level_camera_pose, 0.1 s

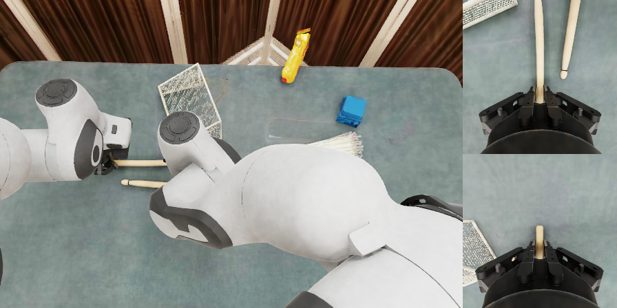R -77 829 251, 0 100 -1, -7 -1 -100, 15. L -297 828 319, -1 100 -1, -1 -1 -100, 15. Camera 852, 2 92 38, 100 -2 0
R481707313500600499493499400015 L426707330499600499499499400015

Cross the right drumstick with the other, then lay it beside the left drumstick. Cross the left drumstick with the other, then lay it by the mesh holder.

R481707313500600500492500400000 L426707330500600500499500400000
